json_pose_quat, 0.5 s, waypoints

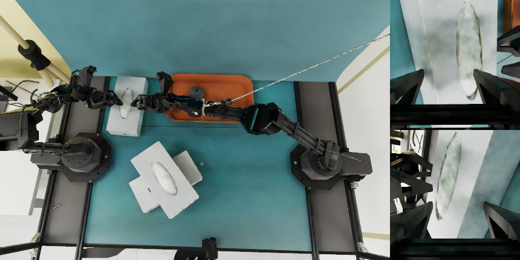R 214 260 70, 15 86 -50, 24 -52 -82, 65. L 221 361 66, 17 -62 -77, -15 -79 60, 65. Camera -214 18 1021, 33 1 -95, 3 -100 0
{"right": {"position": [0.214, 0.260, 0.070], "rotation": [0.486, -0.862, -0.071, -0.126], "gripper": 0.065}, "left": {"position": [0.221, 0.361, 0.066], "rotation": [0.323, 0.939, -0.044, 0.108], "gripper": 0.065}}

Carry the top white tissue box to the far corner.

{"right": {"position": [0.244, 0.258, 0.072], "rotation": [0.491, -0.855, -0.081, -0.148]}, "left": {"position": [0.255, 0.360, 0.071], "rotation": [0.327, 0.937, -0.053, 0.109]}}
